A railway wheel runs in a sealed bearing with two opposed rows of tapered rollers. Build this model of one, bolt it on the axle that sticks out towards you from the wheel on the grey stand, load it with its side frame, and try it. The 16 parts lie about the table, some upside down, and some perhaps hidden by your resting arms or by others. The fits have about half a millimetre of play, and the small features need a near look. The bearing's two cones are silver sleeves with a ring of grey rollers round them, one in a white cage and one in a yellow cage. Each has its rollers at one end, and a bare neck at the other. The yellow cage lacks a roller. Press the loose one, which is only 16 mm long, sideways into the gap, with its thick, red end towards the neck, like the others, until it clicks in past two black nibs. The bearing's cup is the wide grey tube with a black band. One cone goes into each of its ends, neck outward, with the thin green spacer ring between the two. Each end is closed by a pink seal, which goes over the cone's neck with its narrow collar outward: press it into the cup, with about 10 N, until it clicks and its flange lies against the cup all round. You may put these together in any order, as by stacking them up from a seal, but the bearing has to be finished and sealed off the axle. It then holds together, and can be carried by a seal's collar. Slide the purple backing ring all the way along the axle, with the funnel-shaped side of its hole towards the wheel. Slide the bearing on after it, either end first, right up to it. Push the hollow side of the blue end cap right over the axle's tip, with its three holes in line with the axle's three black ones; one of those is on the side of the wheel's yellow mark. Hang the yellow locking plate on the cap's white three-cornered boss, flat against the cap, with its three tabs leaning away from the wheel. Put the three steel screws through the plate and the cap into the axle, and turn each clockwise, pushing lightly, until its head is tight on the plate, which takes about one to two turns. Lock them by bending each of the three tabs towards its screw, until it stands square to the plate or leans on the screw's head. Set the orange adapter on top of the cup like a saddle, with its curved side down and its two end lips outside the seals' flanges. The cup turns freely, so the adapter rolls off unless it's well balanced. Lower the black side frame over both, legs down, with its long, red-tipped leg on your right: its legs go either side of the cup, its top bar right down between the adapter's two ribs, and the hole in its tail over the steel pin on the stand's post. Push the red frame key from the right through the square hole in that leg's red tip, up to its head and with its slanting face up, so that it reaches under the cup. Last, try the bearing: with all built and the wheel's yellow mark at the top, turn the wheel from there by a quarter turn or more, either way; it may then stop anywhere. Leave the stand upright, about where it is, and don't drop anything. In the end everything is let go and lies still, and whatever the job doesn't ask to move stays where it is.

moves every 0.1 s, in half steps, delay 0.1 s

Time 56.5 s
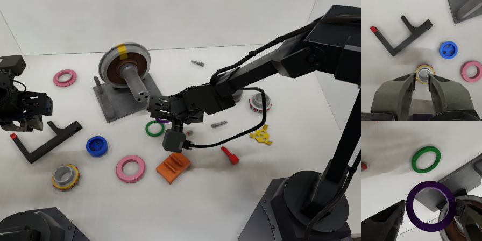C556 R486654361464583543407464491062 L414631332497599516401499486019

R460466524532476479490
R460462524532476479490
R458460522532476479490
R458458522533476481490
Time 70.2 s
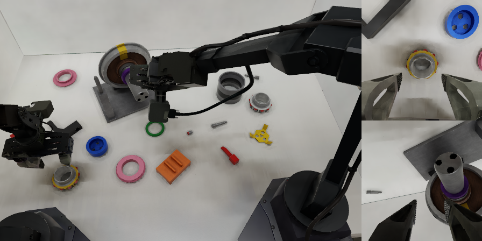C556 R482637375476581554403475495033 L418658320500600500401500490064

R558508476479542515500 L504504488
R547516483482540513500 L504504488
R542520490482540513500 L504504488
R538526492480540513500 L501504492
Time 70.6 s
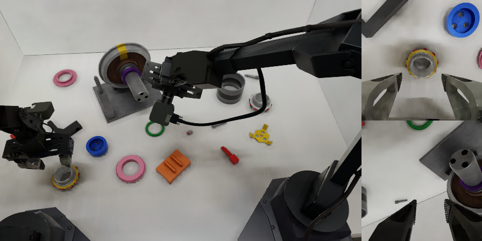C556 R492636370481584550409466524033 L418659320500600499401500490064

R535524493480542513500 L503502494
R536524491482542513500
R534524491482544513500
R532524491482542513500
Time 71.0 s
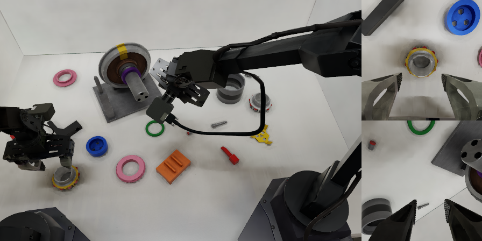C556 R497639368485588546422461549033 L419659319500600499400500490064

R532524491482542511500
R532522491482542511500
R530524488482544511500
R530524486482544511500
